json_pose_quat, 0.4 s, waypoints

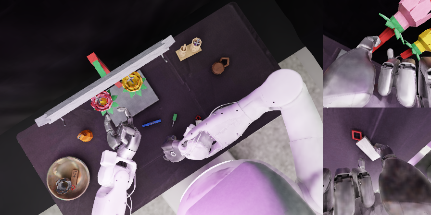R 266 32 31, 14 -10 -98, -39 -92 4, 40, tips -54 -69 197, -51 -120 198, -27 -77 97, -7 -80 91, 11 -88 81. L 509 132 242, 97 -10 21, -10 -99 0, 33, tips -50 74 194, -48 115 194, -27 77 97, -6 80 92, 12 87 83. Camera 379 24 1045, 6 -5 -100, -58 -81 0
{"right": {"position": [0.266, 0.032, 0.031], "rotation": [0.034, 0.976, -0.198, 0.080], "gripper": 0.040, "thumb": [-0.054, -0.069, 0.197], "index": [-0.051, -0.120, 0.198], "middle": [-0.027, -0.077, 0.097], "ring": [-0.007, -0.080, 0.091], "little": [0.011, -0.088, 0.081]}, "left": {"position": [0.509, 0.132, 0.242], "rotation": [0.039, 0.629, -0.034, 0.776], "gripper": 0.033, "thumb": [-0.050, 0.074, 0.194], "index": [-0.048, 0.115, 0.194], "middle": [-0.027, 0.077, 0.097], "ring": [-0.006, 0.080, 0.092], "little": [0.012, 0.087, 0.083]}}

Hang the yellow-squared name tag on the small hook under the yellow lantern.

{"right": {"position": [0.261, 0.034, 0.015], "gripper": 0.042}, "left": {"gripper": 0.036}}
